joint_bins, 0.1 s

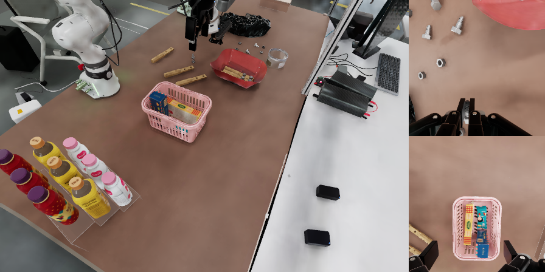R joints -1 1 -1 -90 0 90 -5, 557 -542 461, -1 0 -100, 6 -100 0, 91. L joints -40 31 -18 -108 36 115 -58, 389 122 77, 19 44 -88, -33 -82 -47, 10. Camera 847 -1137 852, -22 55 -80, 89 45 6

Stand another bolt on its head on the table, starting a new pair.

128 128 128 128 128 128 128 255 117 131 132 130 137 126 94 1
